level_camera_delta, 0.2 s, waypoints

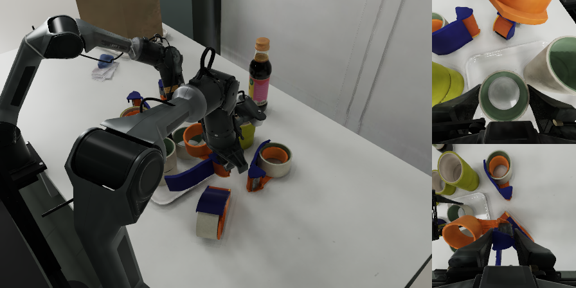R 18 585 577, 8 97 22, 51 15 -85, 40. L -73 699 757, 24 82 -52, -90 -1 -43, 86. Camera 749, 0 69 73, 100 0 0

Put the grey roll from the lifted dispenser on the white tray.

R500500500500500500460 L501507501501499500459
